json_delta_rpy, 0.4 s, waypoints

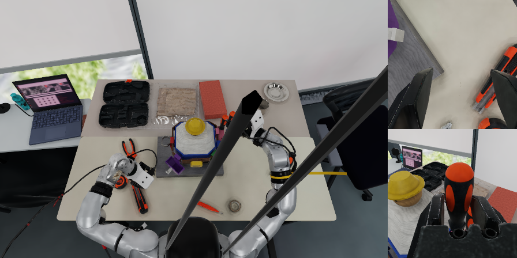R 418 -137 309, 67 72 -20, 72 -69 -5, 25. L 249 173 129, -10 -42 -90, -81 56 -17, 52. Camera -2 0 981, 49 -1 -87, -1 -100 0

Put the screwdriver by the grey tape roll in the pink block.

{"right": {"position": {"x": 0.9, "y": 0.6, "z": -6.8}, "rotation": {"roll": -0.6, "pitch": -0.3, "yaw": 0.1}, "grip": 0.00}, "left": {"position": {"x": -7.2, "y": 34.1, "z": -38.6}, "rotation": {"roll": 11.7, "pitch": -4.2, "yaw": -14.6}}}
